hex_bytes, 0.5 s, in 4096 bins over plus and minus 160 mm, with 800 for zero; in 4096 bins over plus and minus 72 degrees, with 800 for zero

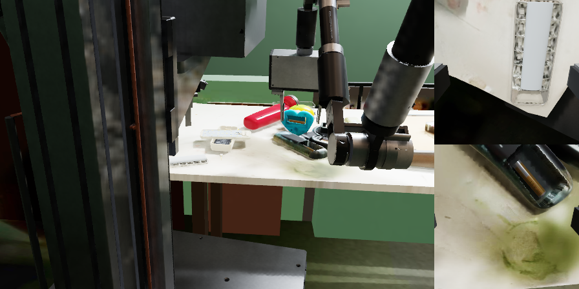R 202 342 981, 4 99 14, 97 0 -23, 79. L -79 336 976, -1 100 1, 27 1 -96, 67. Camera 446, 0 39 92, 100 0 0

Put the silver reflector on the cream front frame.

87392A7868067408060767FF8178088037FD8032E4
